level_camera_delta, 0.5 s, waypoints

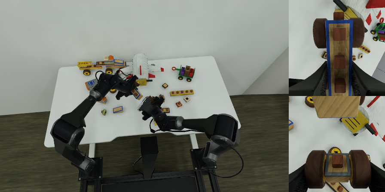R 20 846 437, -25 62 74, 66 -46 60, 75. L -65 777 483, 41 85 32, 68 -52 52, 31. Camera 1007, -1 87 50, 100 1 0

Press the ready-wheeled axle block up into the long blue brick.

R503495504502503500459 L524516492490500499469
